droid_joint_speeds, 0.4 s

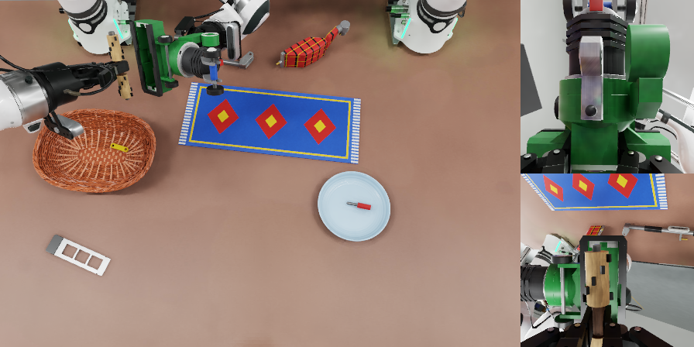R joints -30 7 37 -110 41 74 21, 375 -285 380, -65 58 -49, -43 -81 -39, 13. L joints -82 45 0 -101 136 79 133, 309 -191 328, 74 -38 55, -61 -4 79, 41. Camera 844 27 1039, -33 -2 -94, -2 100 -2

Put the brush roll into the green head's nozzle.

[0.01, -0.04, 0.02, -0.09, 0.03, 0.05, -0.02, 1.00, 0.00, 0.01, 0.00, 0.01, 0.00, 0.01, -0.02, 0.99]
